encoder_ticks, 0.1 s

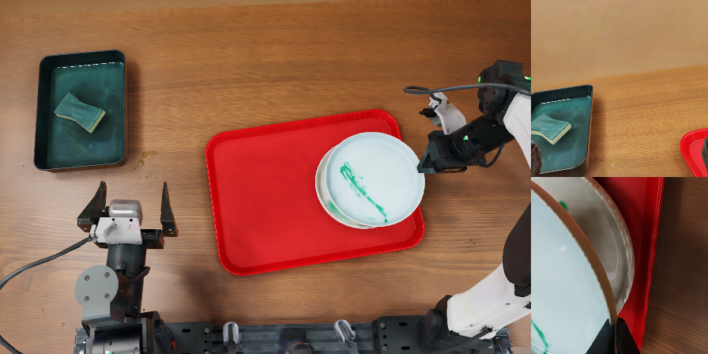R joints -12 105 73 -67 -22 -24, 299 -254 94, -7 39 -92, 15 -91 -39, 2. L joints 6 1 0 -5 8 7, 242 258 185, 100 -2 -9, -3 -100 -9, 97. Camera 41 43 888, 30 0 -95, -3 -100 -1
1907,3247,2881,1283,1803,1778,2,2114,2056,2053,1989,2135,2125,97

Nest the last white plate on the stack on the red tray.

1911,3253,2870,1302,1794,1784,0,2114,2056,2053,1989,2135,2125,97
